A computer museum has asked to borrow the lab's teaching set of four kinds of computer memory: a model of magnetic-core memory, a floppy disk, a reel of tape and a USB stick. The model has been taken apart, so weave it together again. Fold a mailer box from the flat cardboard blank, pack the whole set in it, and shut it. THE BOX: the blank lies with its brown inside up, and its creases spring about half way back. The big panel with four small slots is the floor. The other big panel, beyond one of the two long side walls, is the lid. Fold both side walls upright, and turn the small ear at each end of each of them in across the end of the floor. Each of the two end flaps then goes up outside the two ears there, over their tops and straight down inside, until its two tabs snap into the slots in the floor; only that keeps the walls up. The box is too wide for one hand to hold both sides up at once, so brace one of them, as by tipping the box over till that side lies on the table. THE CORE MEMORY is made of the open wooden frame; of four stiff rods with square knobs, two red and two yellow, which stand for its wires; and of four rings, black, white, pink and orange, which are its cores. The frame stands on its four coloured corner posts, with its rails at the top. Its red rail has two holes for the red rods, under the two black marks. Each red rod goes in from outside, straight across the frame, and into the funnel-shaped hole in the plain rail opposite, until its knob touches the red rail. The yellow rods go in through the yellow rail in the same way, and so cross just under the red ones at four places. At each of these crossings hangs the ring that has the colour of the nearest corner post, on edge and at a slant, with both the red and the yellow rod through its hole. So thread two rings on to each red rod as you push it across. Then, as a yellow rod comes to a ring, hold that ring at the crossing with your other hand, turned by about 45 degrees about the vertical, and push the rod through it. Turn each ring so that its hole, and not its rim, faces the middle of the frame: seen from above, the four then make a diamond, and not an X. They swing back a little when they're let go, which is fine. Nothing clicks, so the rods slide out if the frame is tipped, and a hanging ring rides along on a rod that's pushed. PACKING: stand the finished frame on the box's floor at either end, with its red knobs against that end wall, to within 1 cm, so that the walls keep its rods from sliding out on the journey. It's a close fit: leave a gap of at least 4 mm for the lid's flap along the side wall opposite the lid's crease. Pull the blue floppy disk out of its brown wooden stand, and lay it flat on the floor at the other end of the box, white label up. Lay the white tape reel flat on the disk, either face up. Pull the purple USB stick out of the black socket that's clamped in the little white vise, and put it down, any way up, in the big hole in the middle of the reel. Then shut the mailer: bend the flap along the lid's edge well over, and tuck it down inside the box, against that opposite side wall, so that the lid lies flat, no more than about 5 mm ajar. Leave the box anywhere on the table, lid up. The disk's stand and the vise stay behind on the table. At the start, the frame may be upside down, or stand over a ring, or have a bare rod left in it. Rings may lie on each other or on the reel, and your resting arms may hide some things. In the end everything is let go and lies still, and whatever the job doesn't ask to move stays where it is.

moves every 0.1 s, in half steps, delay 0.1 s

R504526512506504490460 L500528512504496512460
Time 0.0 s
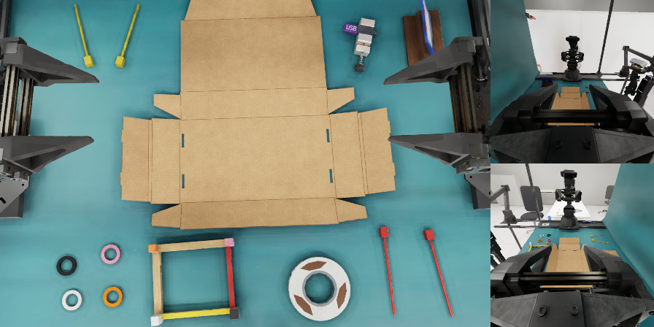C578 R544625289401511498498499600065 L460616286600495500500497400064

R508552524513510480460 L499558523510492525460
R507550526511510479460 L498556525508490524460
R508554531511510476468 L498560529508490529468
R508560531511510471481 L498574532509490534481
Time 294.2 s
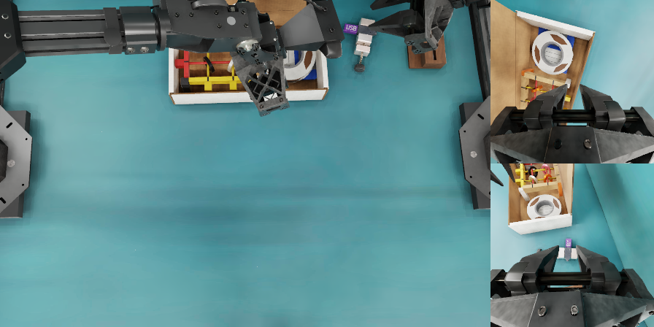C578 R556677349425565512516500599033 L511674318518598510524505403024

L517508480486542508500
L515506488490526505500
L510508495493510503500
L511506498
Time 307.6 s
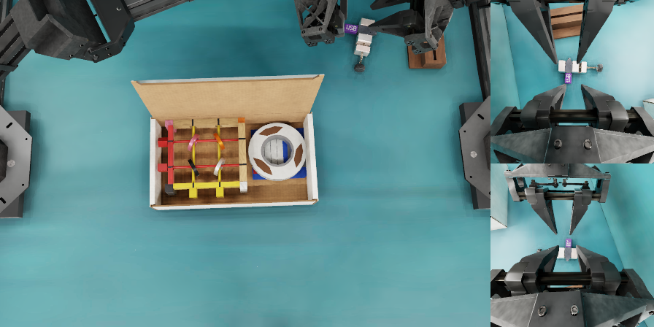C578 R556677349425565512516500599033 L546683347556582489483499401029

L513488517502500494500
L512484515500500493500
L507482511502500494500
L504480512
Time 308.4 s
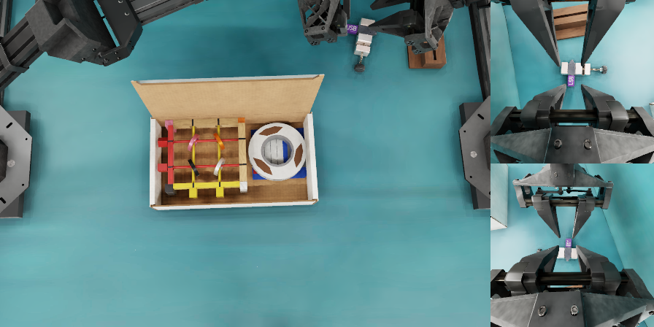C578 R556677349425565512516500599033 L548685349556582489482499402029

L504482505
L502486504
L501490498
L501490498
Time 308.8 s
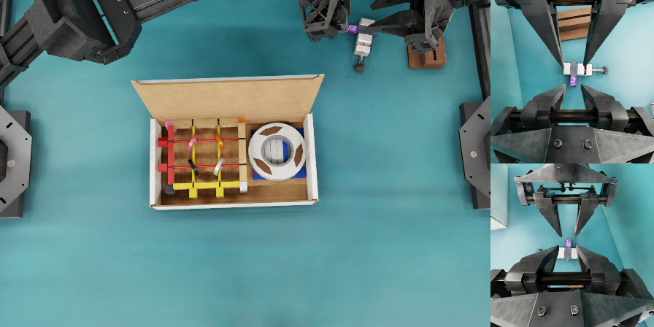C578 R556677349425565512516500599033 L548683350558581489483499402029

L501492498
L501492498
L501494498
L501496498
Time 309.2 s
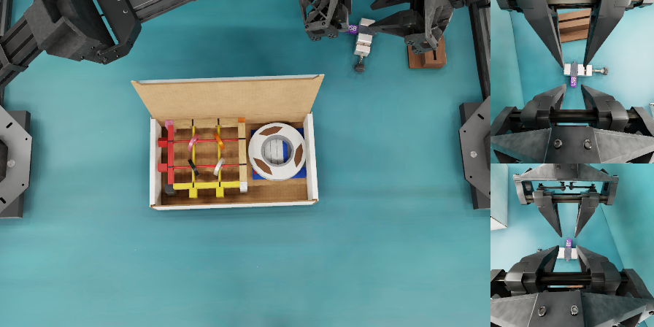C578 R556677349425565512516500599033 L548683350558581490483500402029

hold
hold
hold
hold
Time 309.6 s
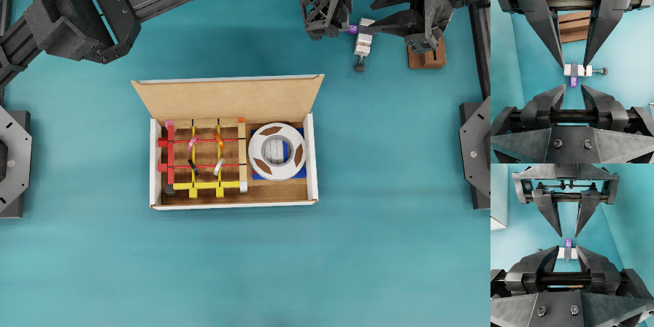C578 R556677349425565512516500599033 L548682350558581490483500402029

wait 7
R503518499502506501467 L506516499497504493500
R504532498502510501467 L510524499496508488500
R506538494498512499481 L512532500496508488500
R503536492497508498500 L507536504494502494500
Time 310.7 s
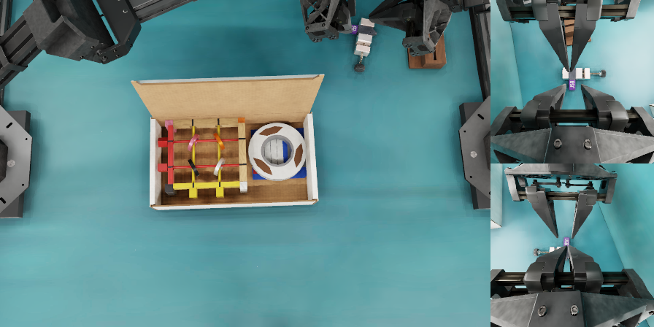C578 R556679350425565516519498598000 L550682349562577487479501402029

R500530493 L500546507
R500526493 L501544503
R498522492 L503534502
R498516492 L502530504
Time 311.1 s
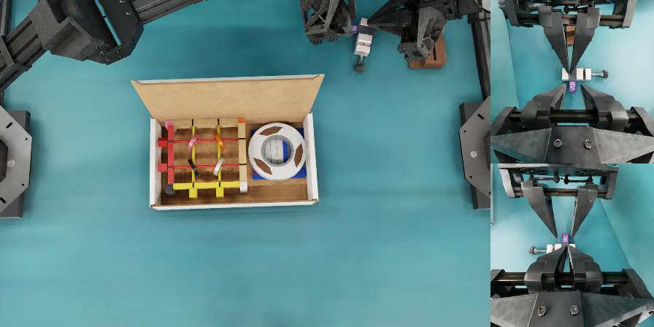C578 R557684350426565518522498598000 L551685349563576486478499402029

R498516492 L502528504
R498518489 L501528503
R498518489 L499530502
R499512490 L499526502
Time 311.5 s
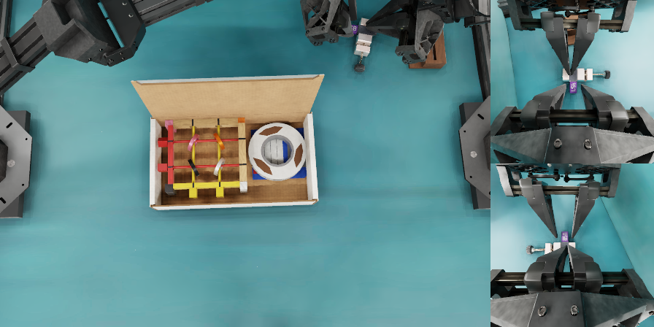C578 R557686350426565518522498597000 L552687349563576486478500402029

R498508492 L499522502
R499508490 L499524502
R499506490 L499524502
R499506490 L499522502
